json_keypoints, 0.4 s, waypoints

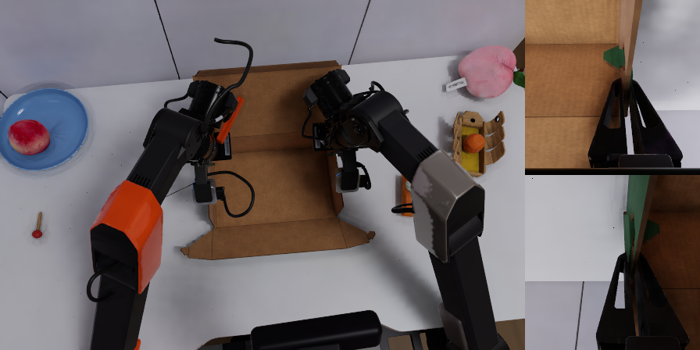R 418 -133 81, 33 -2 -94, 5 100 0, 5. L 424 123 80, 34 -1 -94, 3 100 0, 5. Camera 74 50 870, 34 -4 -94, -11 -99 0
{"right": {"points": [378.2, -131.3, 194.6, 417.2, -145.7, 81.4, 418.3, -120.7, 81.4]}, "left": {"points": [383.2, 123.6, 192.6, 424.0, 135.4, 79.7, 423.4, 110.2, 79.7]}}

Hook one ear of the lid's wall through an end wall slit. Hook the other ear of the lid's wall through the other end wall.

{"right": {"points": [384.4, -132.8, 192.3, 423.2, -144.3, 78.9, 424.3, -124.3, 79.0]}, "left": {"points": [388.9, 122.4, 190.5, 430.9, 131.7, 78.1, 430.5, 111.7, 78.1]}}
